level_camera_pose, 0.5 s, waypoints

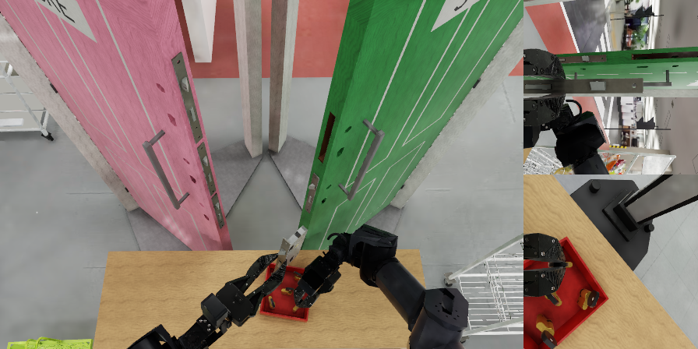R 103 1231 199, -38 84 -39, -72 0 70, 6. L 38 937 244, 71 9 70, 70 0 -71, 20. Camera 1148, 0 90 44, 100 0 0
R526808300462584461428500570006 L509734311571509570570500429020

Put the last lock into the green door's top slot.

R526809300462584461428500569025 L509734311571509570570500429000
